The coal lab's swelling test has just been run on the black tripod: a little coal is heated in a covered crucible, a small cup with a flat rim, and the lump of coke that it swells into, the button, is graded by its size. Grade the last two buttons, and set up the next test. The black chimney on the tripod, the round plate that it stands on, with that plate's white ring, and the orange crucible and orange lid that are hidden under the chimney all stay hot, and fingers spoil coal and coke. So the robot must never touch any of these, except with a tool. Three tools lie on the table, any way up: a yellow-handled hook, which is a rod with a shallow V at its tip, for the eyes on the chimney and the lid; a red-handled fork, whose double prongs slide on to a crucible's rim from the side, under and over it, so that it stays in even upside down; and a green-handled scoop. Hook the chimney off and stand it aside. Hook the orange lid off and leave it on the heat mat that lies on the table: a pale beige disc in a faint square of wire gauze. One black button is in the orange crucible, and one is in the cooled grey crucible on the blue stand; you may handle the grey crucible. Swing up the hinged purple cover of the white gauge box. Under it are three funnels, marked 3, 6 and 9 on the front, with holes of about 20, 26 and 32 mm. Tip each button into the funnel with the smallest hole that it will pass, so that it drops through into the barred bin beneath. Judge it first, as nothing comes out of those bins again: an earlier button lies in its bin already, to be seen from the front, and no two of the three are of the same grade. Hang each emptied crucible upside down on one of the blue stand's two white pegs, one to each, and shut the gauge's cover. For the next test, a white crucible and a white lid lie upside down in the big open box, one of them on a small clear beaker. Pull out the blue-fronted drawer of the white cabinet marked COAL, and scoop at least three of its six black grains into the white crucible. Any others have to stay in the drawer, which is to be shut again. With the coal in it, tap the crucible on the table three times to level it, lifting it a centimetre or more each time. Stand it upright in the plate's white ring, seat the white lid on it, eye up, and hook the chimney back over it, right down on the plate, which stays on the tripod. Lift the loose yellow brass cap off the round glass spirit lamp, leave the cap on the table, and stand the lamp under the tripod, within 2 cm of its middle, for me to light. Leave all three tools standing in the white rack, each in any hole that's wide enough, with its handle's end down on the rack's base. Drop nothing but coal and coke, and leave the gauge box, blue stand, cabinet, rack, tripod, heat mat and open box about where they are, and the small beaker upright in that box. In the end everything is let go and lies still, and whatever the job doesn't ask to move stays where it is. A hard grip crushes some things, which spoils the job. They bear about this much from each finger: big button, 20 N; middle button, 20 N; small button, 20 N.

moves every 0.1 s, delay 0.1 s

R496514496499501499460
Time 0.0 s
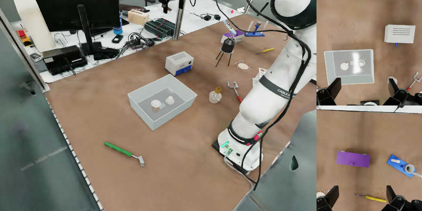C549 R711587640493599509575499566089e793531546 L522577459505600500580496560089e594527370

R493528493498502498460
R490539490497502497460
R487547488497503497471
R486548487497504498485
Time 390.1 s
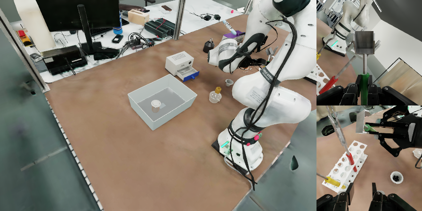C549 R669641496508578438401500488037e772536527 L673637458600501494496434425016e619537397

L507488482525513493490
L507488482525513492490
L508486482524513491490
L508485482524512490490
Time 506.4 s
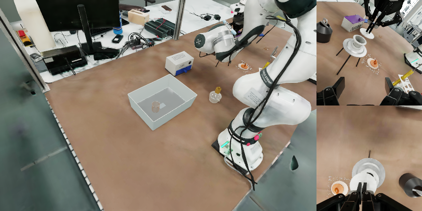C549 R641642536499600498429501571004e757548521 L620645499569545556572448454078e610530385

R498500501
hold
R501497501
R502497500
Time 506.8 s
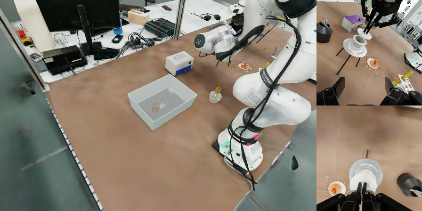C549 R640643536499600500429499571004e755549520 L620645499569545556572448454078e610530385

R503499500
R503499499
R504500499
R504500499
R504500499
R504500499
R504504501
R503508503
R503511504
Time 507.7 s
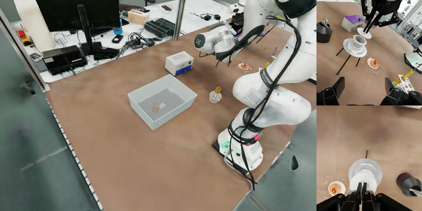C549 R640643537499600500429499571004e755549520 L620645499569545556572448454078e610530385

R503512504
R502513504
R501511503
R500511503
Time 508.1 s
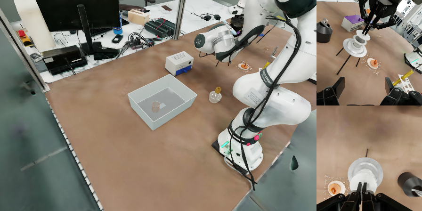C549 R640646537501600500430500571004e754550520 L620645499569545556572448454078e610530385

R500511502
R501509502
R501506502
R501504502
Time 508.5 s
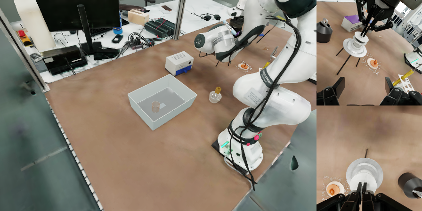C549 R640648538501600501430500571004e754551520 L620645499569545556572448454078e610530385

R501502502
R501502502
R502502501
R501502501
R502502501
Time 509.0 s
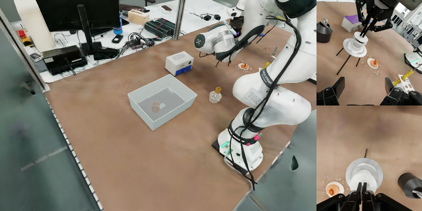C549 R640649538500600501430500571004e754551520 L620645499569545556572448454078e610530385

R502501501
R502501500
R502501500
R502501500
R502501500
R502501500
R503501500
R503500499
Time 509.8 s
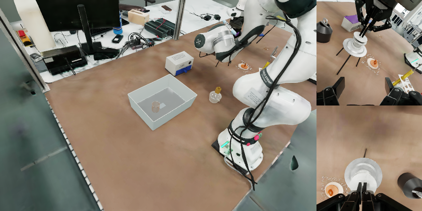C549 R640649539500600501430499571004e754551520 L620646499569545556572448454078e610530385

R503498498
R502497497
R502497496
R502497497
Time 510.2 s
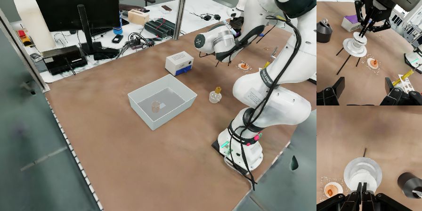C549 R640650539500600501430499571004e754551521 L620646499569545556572448454078e610530385

R502497497
R502497498
R502497498
R502498498
R502499499
hold
